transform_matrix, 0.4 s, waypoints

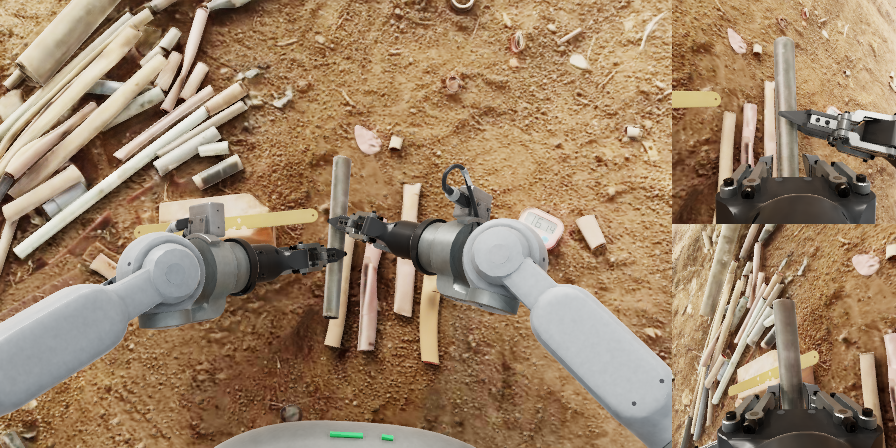R 479 68 193, 31 67 -67, 0 -71 -71, 24. L 432 75 194, 35 -60 -71, -1 -77 64, 32. Camera 125 35 1239, 32 3 -95, 11 -99 0
right matrix: 0.950 0.001 0.311 0.479 -0.219 -0.709 0.671 0.068 0.221 -0.706 -0.673 0.193; gripper: 0.024
left matrix: 0.935 -0.011 0.354 0.432 0.219 -0.767 -0.603 0.075 0.278 0.642 -0.715 0.194; gripper: 0.032

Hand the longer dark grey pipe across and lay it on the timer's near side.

right matrix: 0.948 0.003 0.317 0.464 -0.198 -0.774 0.601 -0.017 0.248 -0.633 -0.733 0.165; gripper: 0.000
left matrix: 0.935 -0.101 0.340 0.430 0.112 -0.826 -0.552 0.146 0.336 0.554 -0.761 0.208; gripper: 0.040
